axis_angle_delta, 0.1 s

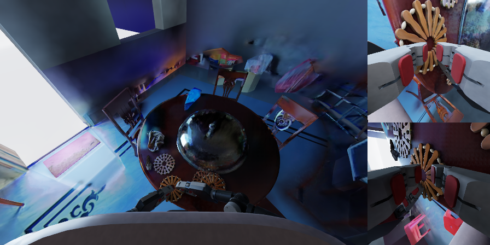R 316 19 26, 30 68 -67, -29 -60 -75, 32. L 292 86 24, 51 -54 -67, 43 -51 74, 30. Base. Camera 79 -1 950, 66 0 -75, 0 -100 1

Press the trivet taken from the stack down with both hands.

right position: -0.1 -0.2 -0.2; rotation: -0.89 0.34 0.31 0.6; gripper: 3.4
left position: 0.0 0.0 0.0; rotation: 0.16 0.96 0.22 0.1; gripper: 3.3
